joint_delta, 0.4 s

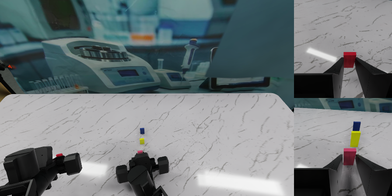R joints 39 118 47 43 24 12, 420 23 30, 89 19 -42, 20 -98 0, 22. L joints 14 87 41 4 0 0, 386 318 79, 72 18 -67, 24 -97 0, 17. Camera 182 -11 619, 69 1 -72, 1 -100 -1

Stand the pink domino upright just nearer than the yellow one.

R500501501492500500510 L500500500500500500496
